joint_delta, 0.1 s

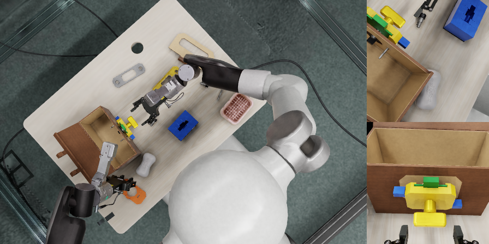R joints 23 28 -50 -68 17 -10 48, 371 26 89, 7 91 -40, 100 -7 2, 58. L joints -89 75 121 -123 -71 51 -17, 226 210 169, -11 -33 -94, -80 -53 28, 28. Camera 182 -22 1421, 5 -4 -100, -67 -74 0

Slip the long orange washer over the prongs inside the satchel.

R499499500499500501499501 L498513521485567503485501
